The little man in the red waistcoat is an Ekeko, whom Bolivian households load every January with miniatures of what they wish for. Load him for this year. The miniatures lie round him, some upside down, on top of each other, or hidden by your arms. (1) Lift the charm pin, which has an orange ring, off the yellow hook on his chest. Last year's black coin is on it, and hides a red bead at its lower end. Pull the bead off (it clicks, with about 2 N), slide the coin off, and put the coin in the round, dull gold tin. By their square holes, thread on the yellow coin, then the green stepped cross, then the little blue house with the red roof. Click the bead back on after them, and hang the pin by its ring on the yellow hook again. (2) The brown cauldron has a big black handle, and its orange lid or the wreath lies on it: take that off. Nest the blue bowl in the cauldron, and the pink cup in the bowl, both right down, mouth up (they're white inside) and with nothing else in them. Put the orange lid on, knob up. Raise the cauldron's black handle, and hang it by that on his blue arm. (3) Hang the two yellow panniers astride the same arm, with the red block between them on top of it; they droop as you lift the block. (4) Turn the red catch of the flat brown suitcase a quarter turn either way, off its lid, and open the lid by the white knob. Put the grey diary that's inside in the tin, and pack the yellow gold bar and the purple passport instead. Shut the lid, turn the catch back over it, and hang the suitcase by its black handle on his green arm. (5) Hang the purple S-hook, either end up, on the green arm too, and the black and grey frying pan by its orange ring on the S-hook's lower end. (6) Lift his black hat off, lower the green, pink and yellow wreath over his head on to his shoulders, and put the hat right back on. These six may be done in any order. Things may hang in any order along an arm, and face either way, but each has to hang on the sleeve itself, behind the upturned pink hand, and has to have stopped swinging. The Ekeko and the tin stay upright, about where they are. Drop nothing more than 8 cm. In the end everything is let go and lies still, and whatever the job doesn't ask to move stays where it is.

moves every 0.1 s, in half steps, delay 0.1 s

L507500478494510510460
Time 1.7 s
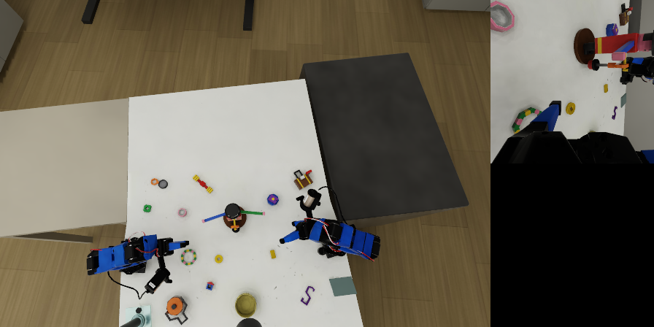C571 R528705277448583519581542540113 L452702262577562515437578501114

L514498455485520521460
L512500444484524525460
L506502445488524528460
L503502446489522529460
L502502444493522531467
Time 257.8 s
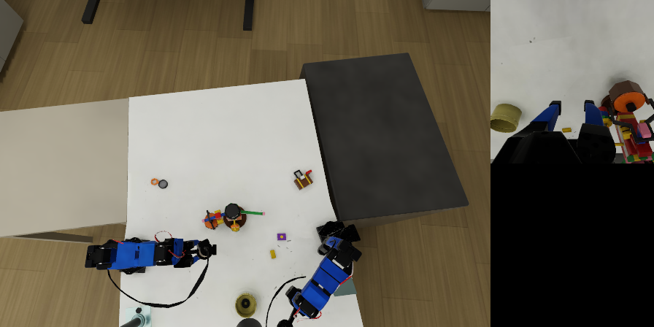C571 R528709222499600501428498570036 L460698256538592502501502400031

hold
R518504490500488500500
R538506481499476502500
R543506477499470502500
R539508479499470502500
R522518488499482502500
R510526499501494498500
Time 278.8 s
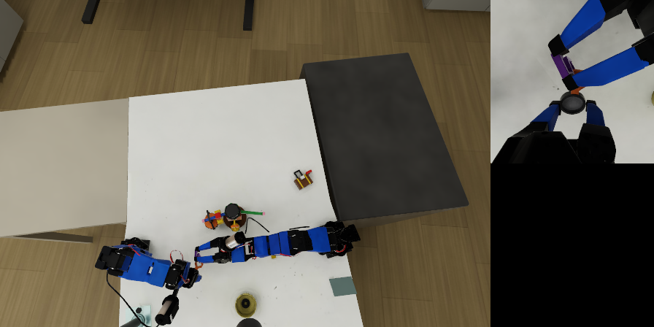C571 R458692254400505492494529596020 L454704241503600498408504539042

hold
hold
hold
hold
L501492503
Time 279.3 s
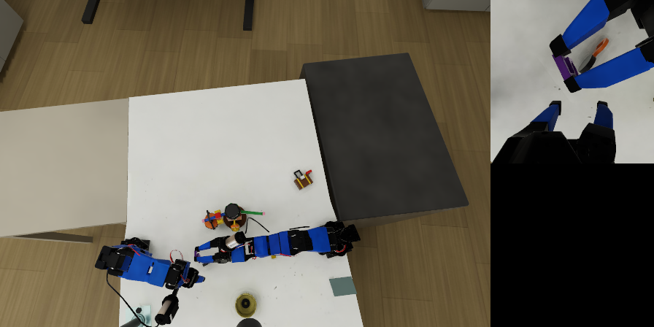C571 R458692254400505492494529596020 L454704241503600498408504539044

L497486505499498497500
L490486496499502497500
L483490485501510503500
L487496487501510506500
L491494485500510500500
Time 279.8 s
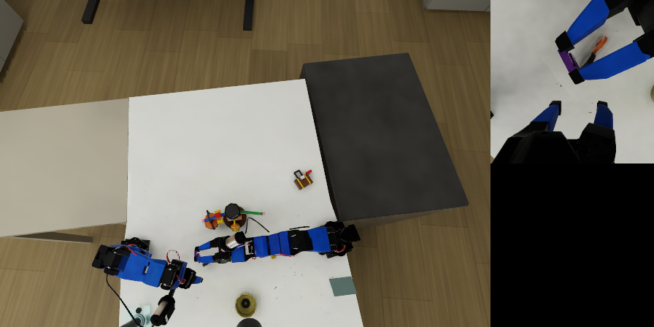C571 R458692254400505492494529596020 L452701240504600497409505541044

L492492483498512499500
L492492483500512500500
L492492486500510500500
L492492483499512497500
L496494488499508497500
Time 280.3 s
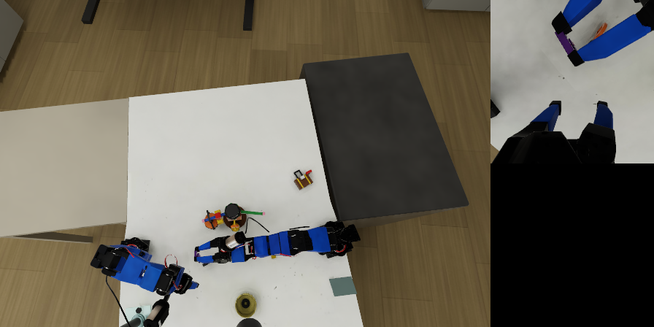C571 R458692254400505492494529596020 L450700237503600497412504547044

L495496490500508500500
L491496488500510500500
L495496490500508500500
L499496494
L499498494
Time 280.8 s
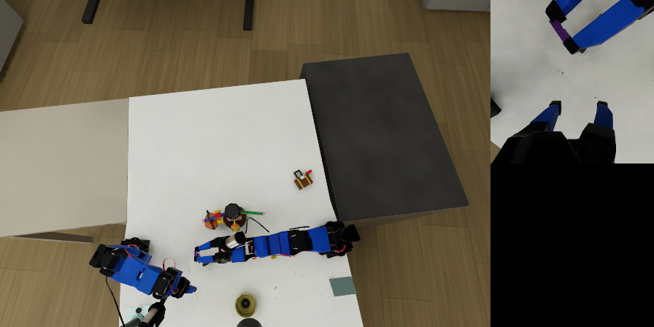C571 R458692254400505492494529596020 L449699236504600497414505551044

L499498494
L498498496
L499498497
hold
hold
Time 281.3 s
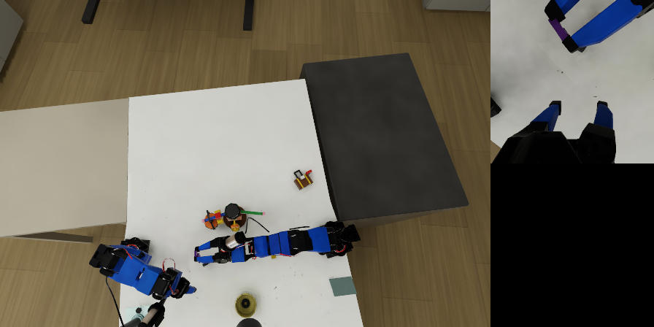C571 R458692254400505492494529596020 L449699235504600497415505552044

hold
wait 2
R507508500515500498490
R514520500529498495490
R514522500537498497490
R514522500536498499490
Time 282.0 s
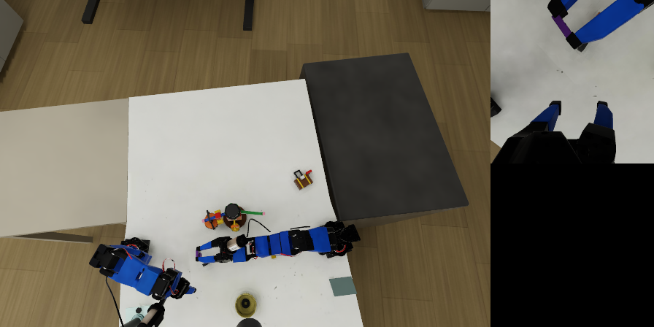C571 R459693254400506492493517598020 L449699235504600497415505552044

R516518501536498499490
R516520501537498497490
R516518493534496498490
R515518488534492498490
R516518489536492499490
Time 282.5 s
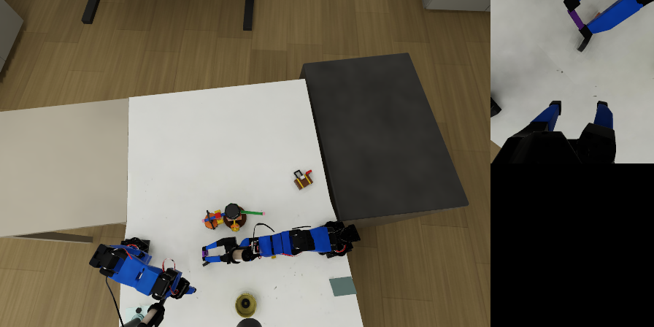C571 R463698254401510492491484598020 L449699235504600497415505552044

R518520494536494499490
R514518492527494498490
R512516491517494499490
R511514490513496498490
R509514489511494497490
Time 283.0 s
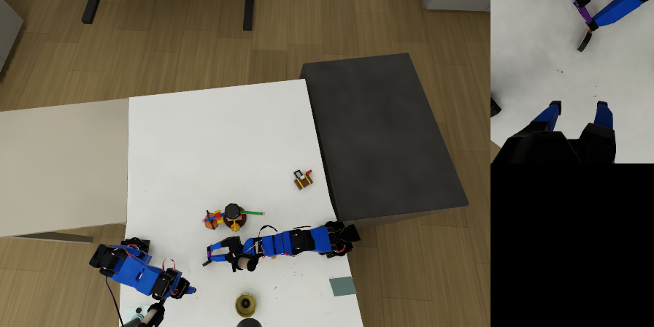C571 R466702253401512492488462592020 L449699235504600497415505552044

R509512485508494498490
R510510480503494499490
R510512480503494499490
R507512485504494498490
R505506489
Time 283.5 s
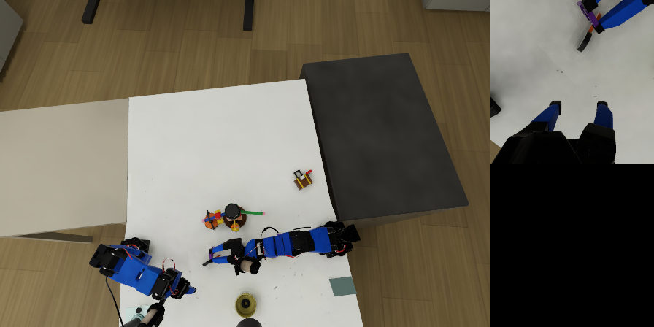C571 R467703251401512490486460591020 L449699235504600497415505552044

R504504490
R504504490
R504502490
R504506490
R501502494
hold
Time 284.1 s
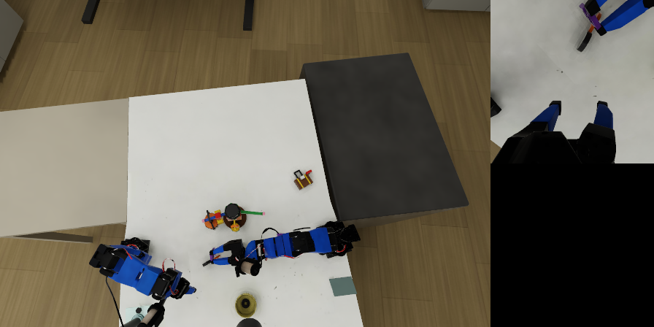C571 R468704250401512489485459590020 L449699235504600497415505552044

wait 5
R502496497499500502490
R505492492499498502490
R506494490497498501490
R505494489494498501490
R505496489496498502490
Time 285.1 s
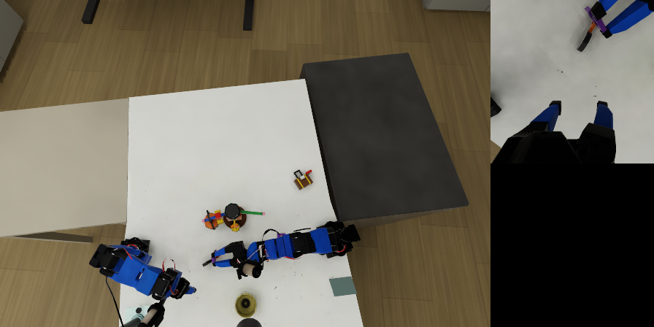C571 R469705248402514487482459589020 L449699235504600497415505552044

R502494489498496503490
R502494489
R502494489497496501490
R500494493
R499496497
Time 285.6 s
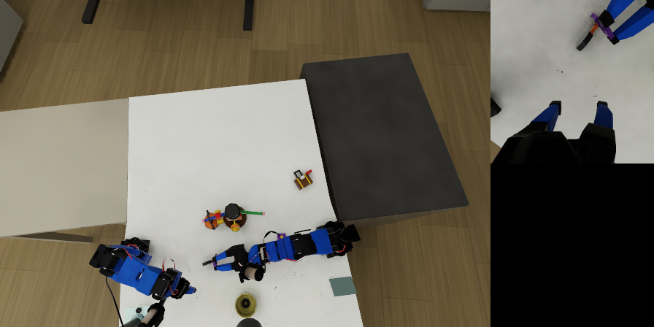C571 R470704246402513484480459589020 L449699235504600497415505552044

hold
R500496500
R500496500
R498496499
hold
hold
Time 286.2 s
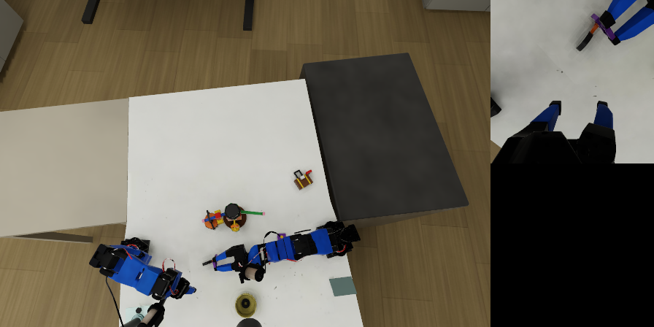C571 R470704246402513484480459589020 L449699235504600497415505552044

R501498498
R505496496495498497490
R503494499488502497490
R501496506482504496490
R500494512474508493490
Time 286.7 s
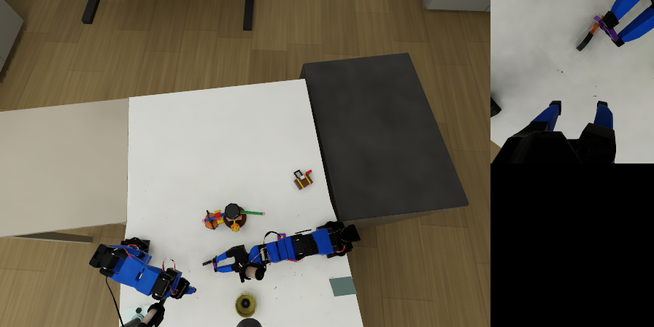C571 R471703245402512483480465592020 L449699235504600497415505552044

R498492515466510493490
R497492517466510493490
R498492518466510493490
R498488522465512495490
R497488524466512493490
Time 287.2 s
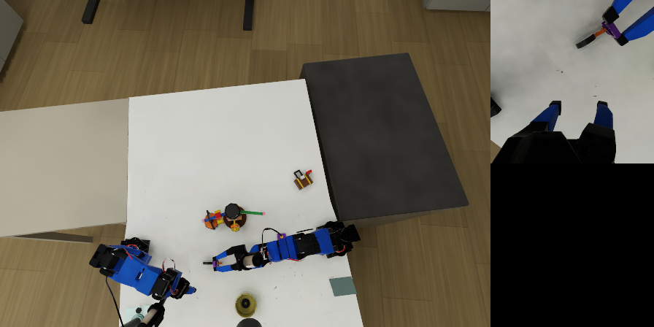C571 R470700247402513485485500599020 L449699235504600497415505552044

R497488524466512493490
R497488524465512495490
R498496518480508497490
R498500511
R499500506
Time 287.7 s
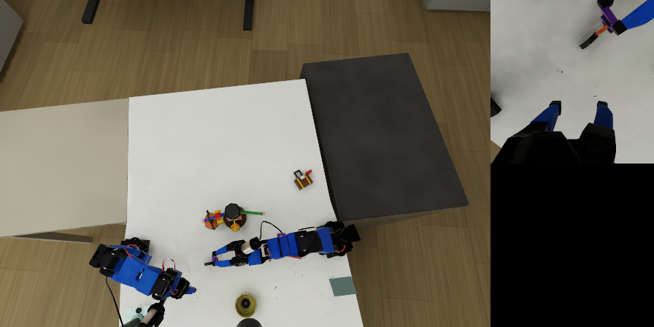C571 R470697251402513488491522597020 L449699235504600497415505552044

R500500507
R499500509
R500502507
R499500506
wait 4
R495488492501498503490
R491474485501496506490
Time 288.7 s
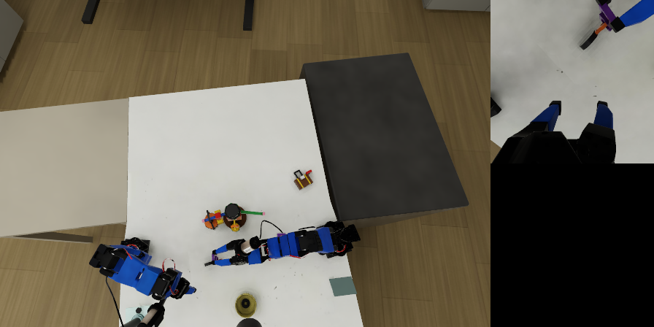C571 R470698252402514489492522597020 L449699235504600497415505552044

R488468485503496507490
R487466490503496507490
R489478491
R487482490
R487476490500498507490
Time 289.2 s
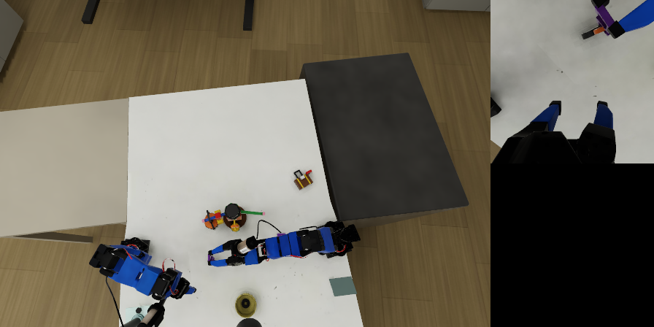C571 R467692251401513489492522597020 L449699235504600497415505552044

R489468488501498510490
R496472491500498507490
R503478492
R504488490
R503496492
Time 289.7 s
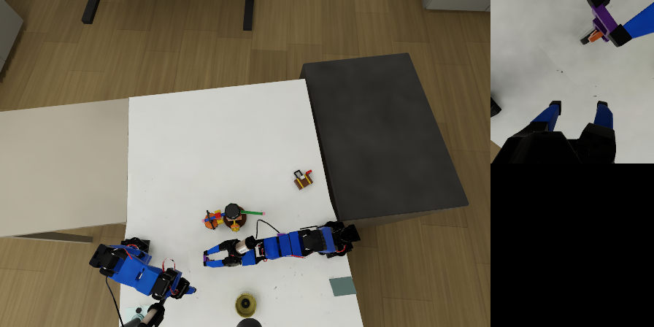C571 R465686251401507489490522597020 L449699235504600497415505552044

R501498491
R501498491
R501498491
R501498491
R501500494
R500500496
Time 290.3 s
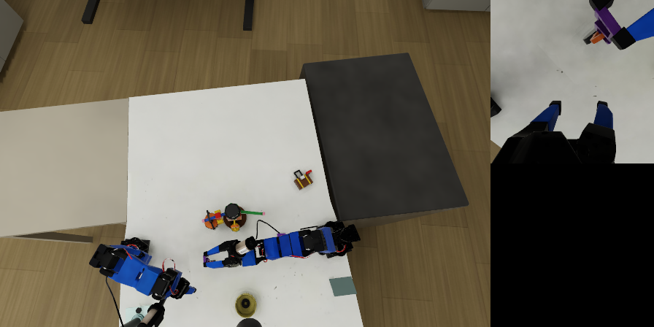C571 R465686251401507488490522597020 L449699235504600497415505552045

hold
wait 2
R522500521505504492490
R545502542508510486490
R548506551509514485490
R553510552509514482490
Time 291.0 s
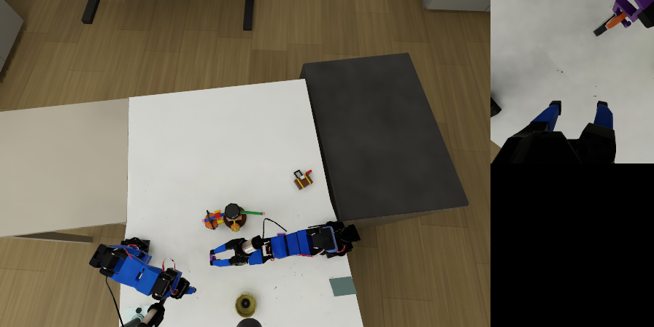C571 R471685253401512490493519598020 L449699235504600497415505552045

R557502545509512482490
R558504543509512482490
R562506541510512480490
R565504536508512479490
R563504535507512481490
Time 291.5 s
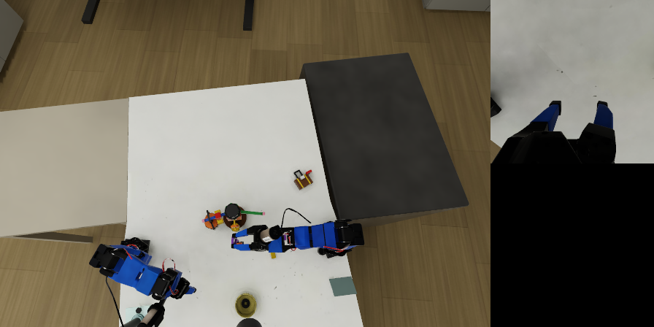C571 R486685263404528501505511599020 L449699235504600497415505552045

R563504532507512481490
R566504529505512480490
R564502526507512481490
R559498527508512484490
R550496529508514486490
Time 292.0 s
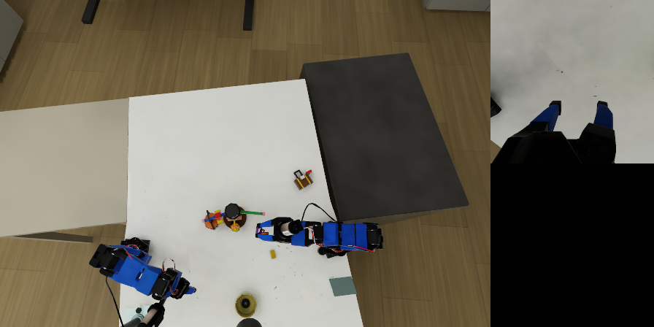C571 R504685271412545513516502599020 L449699235504600497415505552045

R541496525506512490490
R527498517504508493490
R510502522506508494490
R502504527508510495490
R499506525508510495490
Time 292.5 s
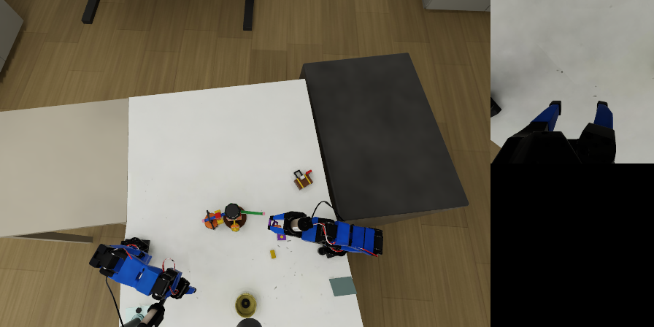C571 R510685275417551522523496597020 L449699235504600497415505552045

R498504522507508497490
R500504519504508498490
R500502519504508498490
R499504521505506496490
R499502521506506499490
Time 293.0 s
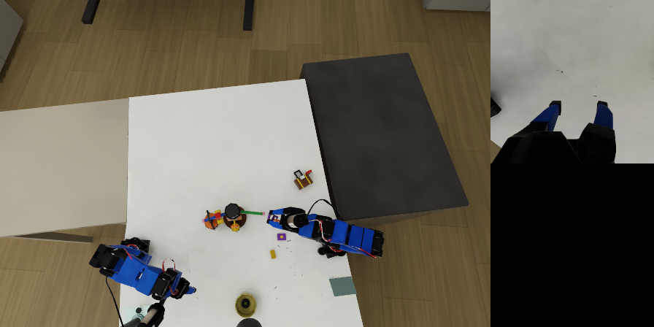C571 R510687279420553528527491596020 L449699235504600497415505552045

R499498513504504500490
R500498507
R501498506
R501498506
R501498506
R501498506
